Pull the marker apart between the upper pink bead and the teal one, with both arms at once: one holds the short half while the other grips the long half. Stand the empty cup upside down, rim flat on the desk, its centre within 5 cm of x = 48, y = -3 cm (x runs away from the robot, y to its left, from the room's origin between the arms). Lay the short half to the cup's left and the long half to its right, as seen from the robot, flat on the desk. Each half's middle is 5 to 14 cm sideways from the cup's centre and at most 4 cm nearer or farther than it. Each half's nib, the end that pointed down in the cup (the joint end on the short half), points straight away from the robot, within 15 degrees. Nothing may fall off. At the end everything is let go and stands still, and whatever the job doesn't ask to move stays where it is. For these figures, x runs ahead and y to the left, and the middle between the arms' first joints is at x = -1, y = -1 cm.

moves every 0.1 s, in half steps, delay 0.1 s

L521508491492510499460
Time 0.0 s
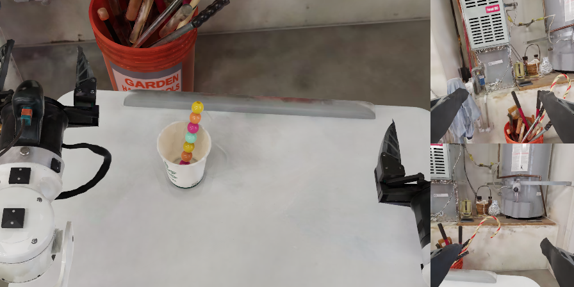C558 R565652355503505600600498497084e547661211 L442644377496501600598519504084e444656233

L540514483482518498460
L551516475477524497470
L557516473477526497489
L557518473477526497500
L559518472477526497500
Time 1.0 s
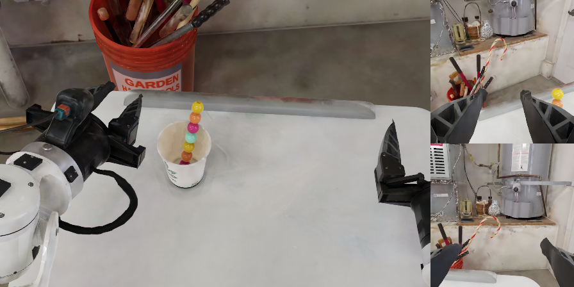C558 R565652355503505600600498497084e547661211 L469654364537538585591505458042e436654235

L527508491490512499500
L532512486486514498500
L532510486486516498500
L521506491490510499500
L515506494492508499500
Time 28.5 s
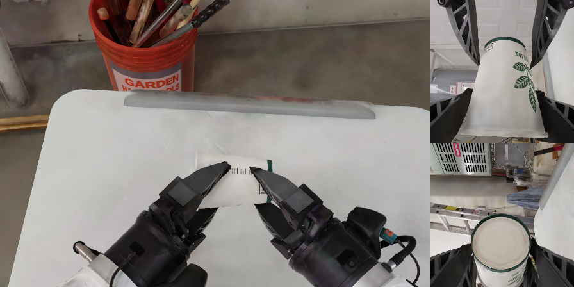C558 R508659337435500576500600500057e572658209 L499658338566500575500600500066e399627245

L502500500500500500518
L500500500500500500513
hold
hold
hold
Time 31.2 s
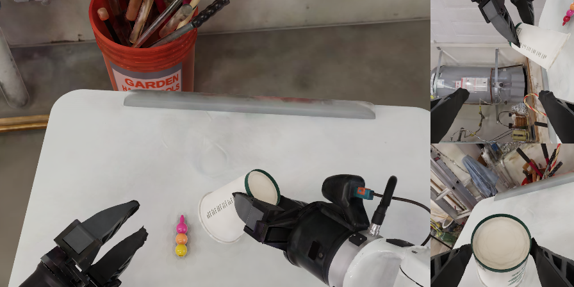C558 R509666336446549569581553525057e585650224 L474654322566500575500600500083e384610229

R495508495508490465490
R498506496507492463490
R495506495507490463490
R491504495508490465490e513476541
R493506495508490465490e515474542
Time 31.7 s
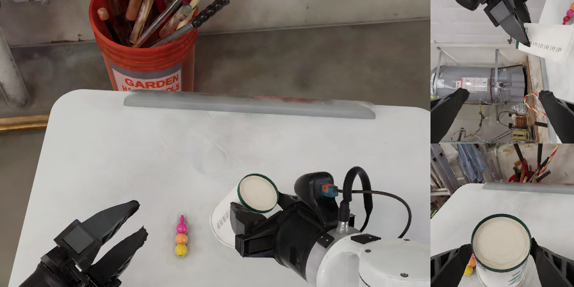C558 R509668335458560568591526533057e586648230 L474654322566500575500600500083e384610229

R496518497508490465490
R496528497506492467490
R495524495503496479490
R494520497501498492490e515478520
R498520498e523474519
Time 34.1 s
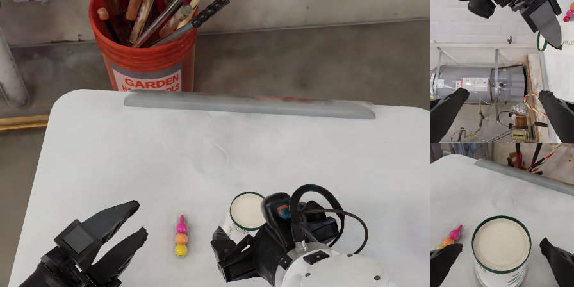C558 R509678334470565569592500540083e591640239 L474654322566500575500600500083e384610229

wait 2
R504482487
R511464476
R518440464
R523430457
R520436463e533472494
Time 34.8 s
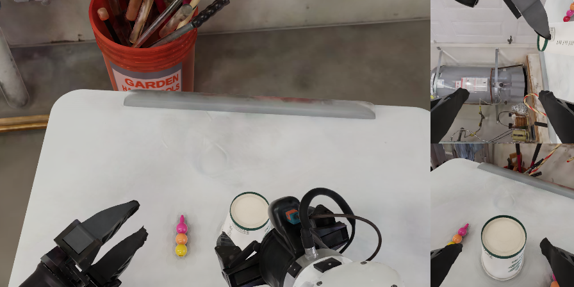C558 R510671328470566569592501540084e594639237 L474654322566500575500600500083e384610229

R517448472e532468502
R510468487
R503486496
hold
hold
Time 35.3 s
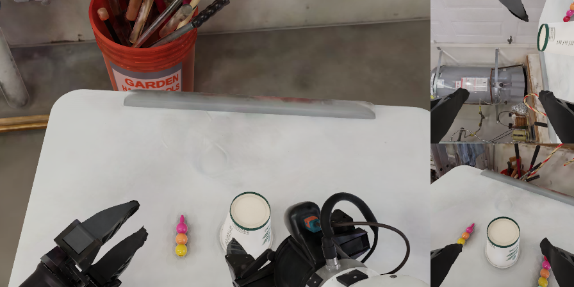C558 R513663324470566569592501540084e599635237 L474654322566500575500600500083e384610229

hold
hold
hold
hold
hold
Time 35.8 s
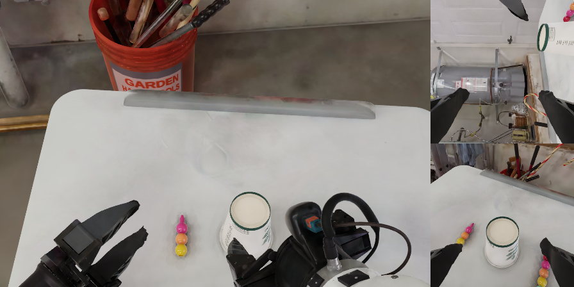C558 R513662323470566569592501540084e599635236 L474654322566500575500600500083e384610229

hold
hold
hold
hold
hold
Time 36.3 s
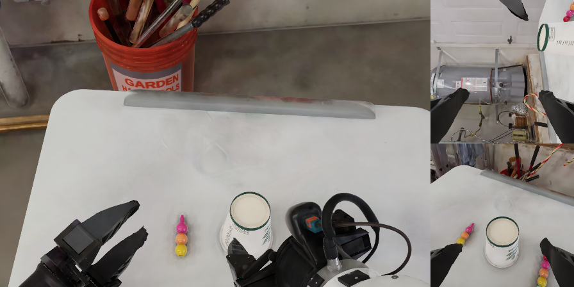C558 R513662323470566569592501540084e599635236 L474654322566500575500600500083e384610229

hold
hold
hold
hold
hold
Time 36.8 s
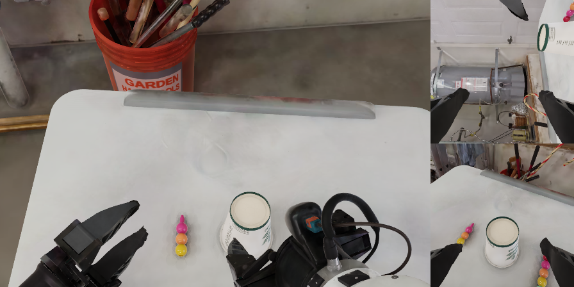C558 R513662323470566569592501540084e599635236 L474654322566500575500600500083e384610229

done
